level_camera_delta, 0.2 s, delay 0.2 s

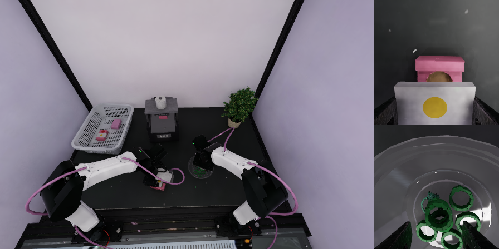R 93 795 396, -10 97 24, 94 17 -29, 39. L -122 786 307, 22 97 -1, -19 4 -98, 53. Camera 847, 2 76 65, 100 -2 0

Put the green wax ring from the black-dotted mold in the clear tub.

R500488498500501502501 L501515500500501500494
